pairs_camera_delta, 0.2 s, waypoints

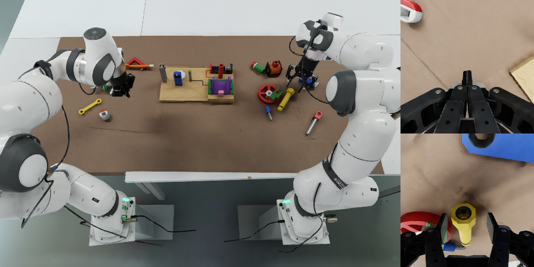R 456 -221 1205, -23 71 66, 82 51 -25, 58. L -319 -170 1083, 3 42 91, 66 -69 29, 1. Camera 1049, -2 -42 -91

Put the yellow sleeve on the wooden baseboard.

R: position x=-6 y=+7 z=+8 rotation rx=+0.4 ry=+0.0 rz=+0.0 grip=-1 | L: position x=+0 y=+0 z=+0 grip=-1
